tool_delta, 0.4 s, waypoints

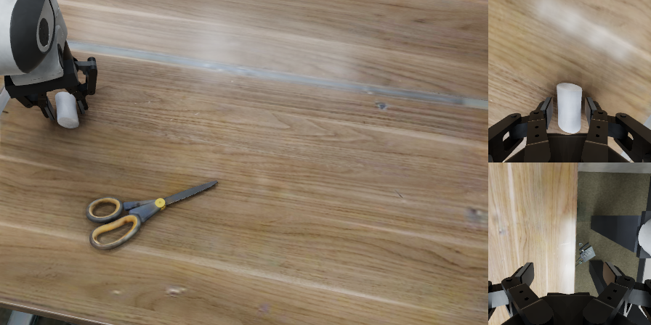R 284 489 180, 2 100 -2, -19 -2 -98, 85. L -284 768 589, 1 100 0, -97 1 -25, 40. Camera 794, 0 85 53, 100 0 0

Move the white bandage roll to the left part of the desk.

L500499455500501500544
